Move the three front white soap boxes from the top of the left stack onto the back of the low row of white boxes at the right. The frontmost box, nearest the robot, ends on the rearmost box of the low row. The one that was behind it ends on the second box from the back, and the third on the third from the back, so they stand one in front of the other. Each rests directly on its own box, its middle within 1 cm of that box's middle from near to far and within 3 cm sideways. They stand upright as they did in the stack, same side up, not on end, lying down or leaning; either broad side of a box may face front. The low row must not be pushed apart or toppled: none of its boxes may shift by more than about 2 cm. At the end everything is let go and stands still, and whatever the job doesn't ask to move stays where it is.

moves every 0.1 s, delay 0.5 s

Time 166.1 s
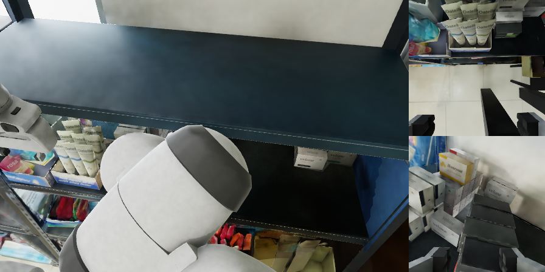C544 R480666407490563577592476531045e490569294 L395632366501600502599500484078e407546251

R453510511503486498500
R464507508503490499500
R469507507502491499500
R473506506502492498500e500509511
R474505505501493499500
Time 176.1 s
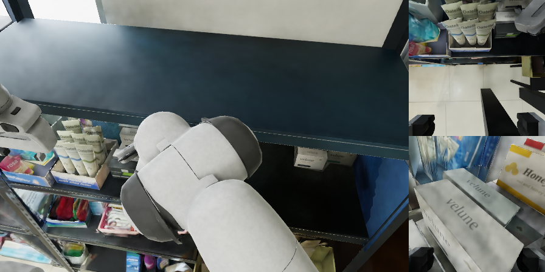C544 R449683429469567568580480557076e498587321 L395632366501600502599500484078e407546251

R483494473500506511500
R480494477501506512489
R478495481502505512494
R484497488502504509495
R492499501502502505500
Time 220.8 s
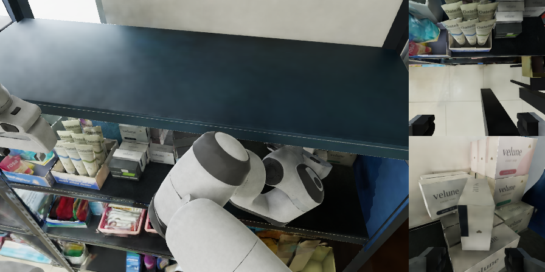C544 R585685421556548567576501436054e499607329 L395632366501600502599500484078e407546251

R501500502
R501501502
R511502490499507501500
R521503478497513502500
R521502477498514502500
R524499471500512503500
R527497467501510503500
R524496470501508503500
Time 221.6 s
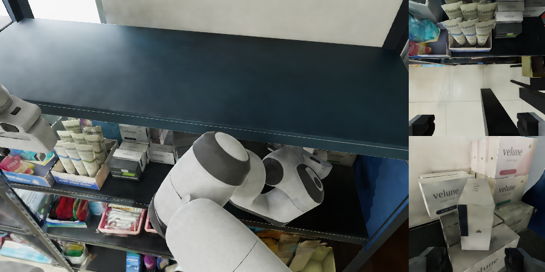C544 R585686421557549567576500435054e499607329 L395632366501600502599500484078e407546251

R527495490505505500500
R528494511510502496500
R521494517510501496500
R511497521508497496500
R500499522506494497500
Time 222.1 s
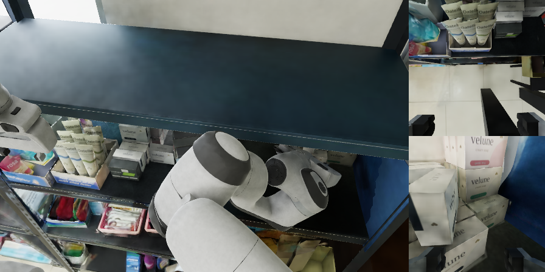C544 R593688414563551558569497427054e499606329 L395632366501600502599500484078e407546251

R490499522505492498500
R485498521504492499500
R484498522504492500500
R483498524503492500500
R486499525502492500500
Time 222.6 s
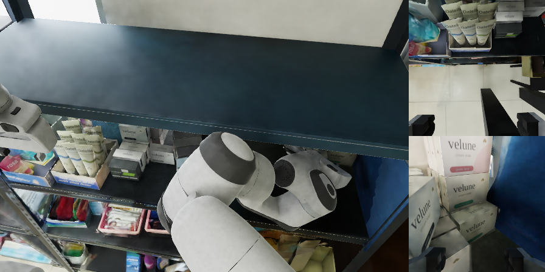C544 R601687413567548556565497424054e502609332 L395632366501600502599500484078e407546251

R489500524502492499500
R493500522502493499500e505512505
R498500519502494498500
R501500517503494498500
R503500515504495499500
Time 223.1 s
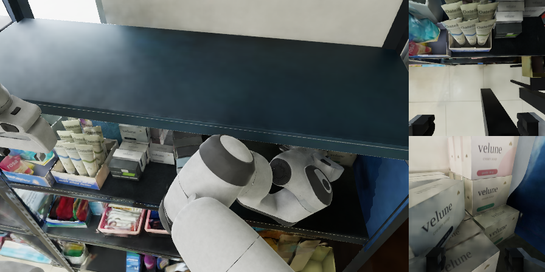C544 R595687422562546564572499430054e502612333 L395632366501600502599500484078e407546251

R503500515504495499500
R503500514504495500500
R503499515504495500500
R503499511504496500500
R503499508504497500500
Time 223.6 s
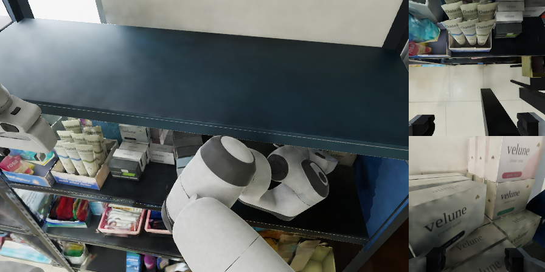C544 R592687427559545567576498435054e503613333 L395632366501600502599500484078e407546251

R502499506503498500500
R502499504503498500500
R501499504503499501500
R502499503503499501500
R502499503
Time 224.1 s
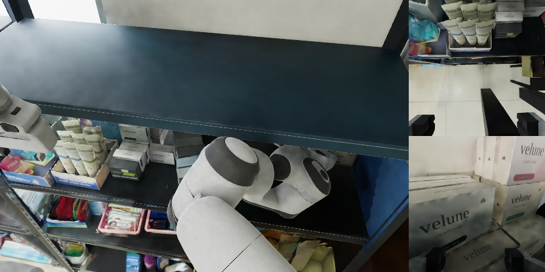C544 R592687431556544570579498438054e505615335 L395632366501600502599500484078e407546251

R502499502
hold
hold
hold
hold
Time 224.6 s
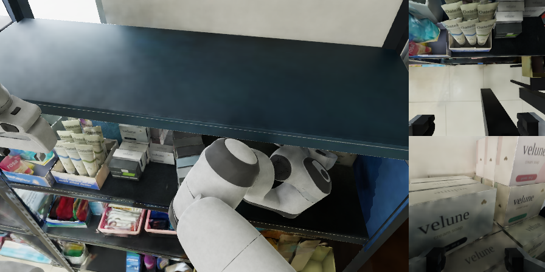C544 R592687432556543571579499439054e505617335 L395632366501600502599500484078e407546251

hold
R496500485498503501500
R493500470497506502500
R490500460496508503500
R479494455494508504500
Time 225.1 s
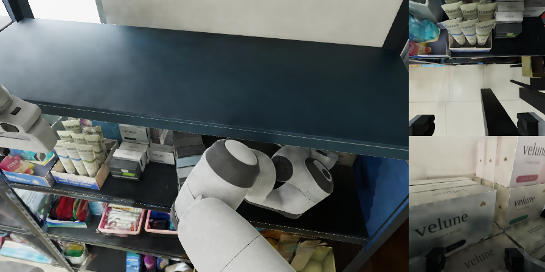C544 R593687433555542572580500439054e506618335 L395632366501600502599500484078e407546251

R469488454494507505500
R464484457493507506500
R461483456492506507500
R462483456491504507500
R465484457491503507500
R475489464492503505500
R479491467492502504500
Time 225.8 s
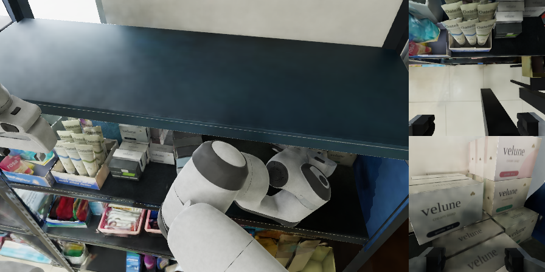C544 R589686424557544569577500436054e499614331 L395632366501600502599500484078e407546251

R482493470492501504500
R483494472492501503500
R484494474492501503500
R485495477493500502500
R486496479493500502500
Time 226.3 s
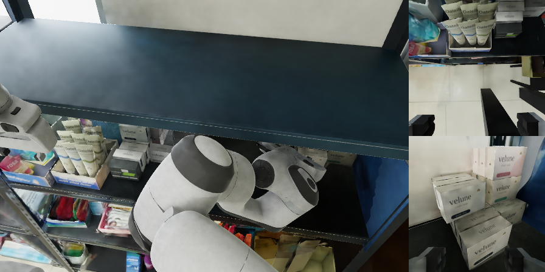C544 R577681414556550566576502435054e492601322 L395632366501600502599500484078e407546251

R488497479493500502500
R489497480493500502500
R489497480494500502500
R490497482494501502500
R492498484494501501500
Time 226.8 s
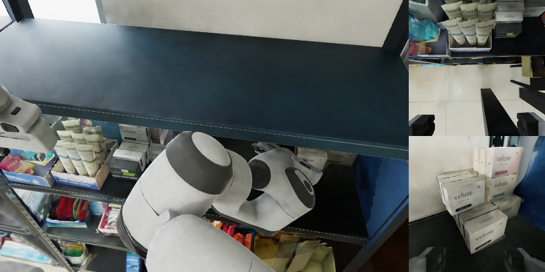C544 R572679409554554565576502435054e490595318 L395632366501600502599500484078e407546251

R493499486494501501500
R495500487494500501500
R496501487495500500500
R496501487495500500500
R496501488495500500500
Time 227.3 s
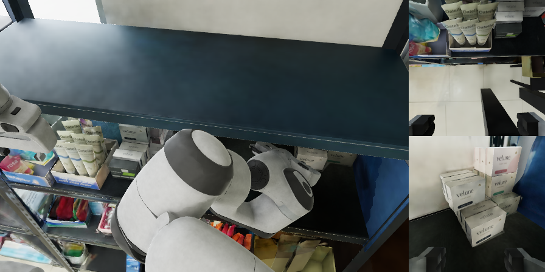C544 R570677406553556564576503435054e489591315 L395632366501600502599500484078e407546251

R496501489496500501500
R496500493497500501500
R497500496
hold
hold
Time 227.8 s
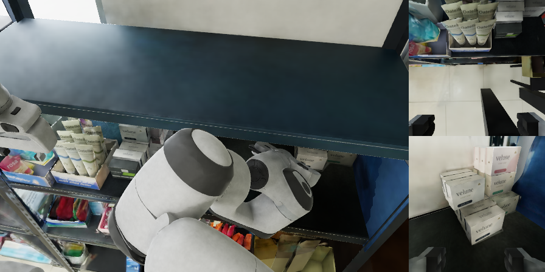C544 R569677405553557563576501435054e489589314 L395632366501600502599500484078e407546251

hold
R501501501
R501501501
R501501501
R501501501
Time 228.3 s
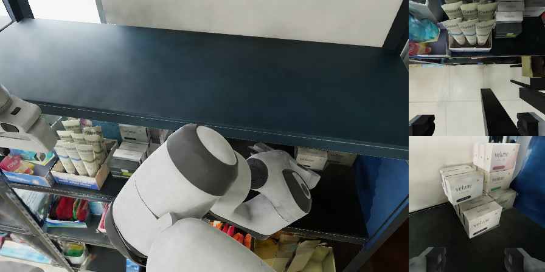C544 R568677403552559561576500435054e490585312 L395632366501600502599500484078e407546251

R501501501
R501501501
R501501501
R501501501
R502501501
R502501501
R502501502
R501500502
R501500502
R500500502
R500499502
R500499502
hold
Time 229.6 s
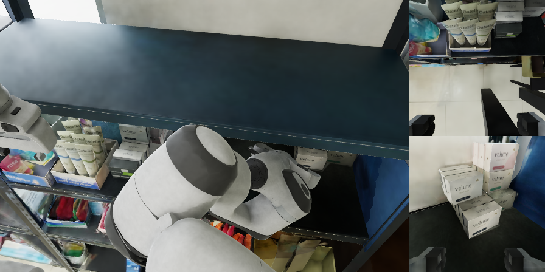C544 R568677403553559561576499435054e490586312 L395632366501600502599500484078e407546251

done
